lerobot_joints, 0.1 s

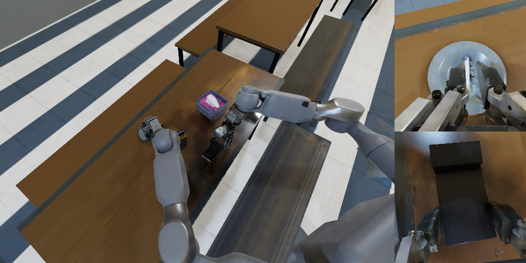R joints 19 75 -50 59 19 -18 -72, 562 114 373, -9 50 -86, 94 34 10, 54. L joints -13 -52 48 -58 -93 30 -26, 820 349 389, 77 7 -64, 10 -100 0, 14. Camera 232 401 1225, 46 -26 -85, -49 -87 0
{"right_j1.pos": 18.7, "right_j2.pos": 75.2, "right_j3.pos": -50.2, "right_j4.pos": 59.5, "right_j5.pos": 19.4, "right_j6.pos": -18.5, "right_j7.pos": -71.6, "right_grip.pos": 61, "left_j1.pos": -13.3, "left_j2.pos": -51.6, "left_j3.pos": 47.7, "left_j4.pos": -58.4, "left_j5.pos": -92.5, "left_j6.pos": 29.9, "left_j7.pos": -26.4, "left_grip.pos": 16}

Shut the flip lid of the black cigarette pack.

{"right_j1.pos": 18.8, "right_j2.pos": 75.0, "right_j3.pos": -50.3, "right_j4.pos": 59.9, "right_j5.pos": 19.5, "right_j6.pos": -18.5, "right_j7.pos": -71.5, "right_grip.pos": 15, "left_j1.pos": -13.5, "left_j2.pos": -51.5, "left_j3.pos": 47.7, "left_j4.pos": -58.7, "left_j5.pos": -92.7, "left_j6.pos": 30.0, "left_j7.pos": -26.5, "left_grip.pos": 14}
